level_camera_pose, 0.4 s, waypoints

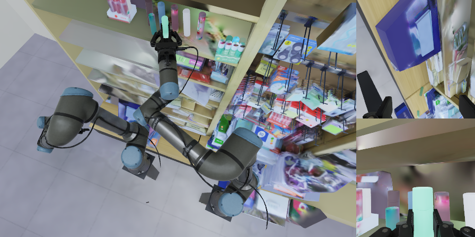R -55 619 676, -6 -17 98, 100 1 6, 27. L -628 1289 469, 58 77 26, 45 -57 69, 88. Camera 1875, 0 93 37, 100 0 0
R486655419494483598600501506027 L343822367558577526545443569088

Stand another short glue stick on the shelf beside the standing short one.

R486655420494483598600501506000
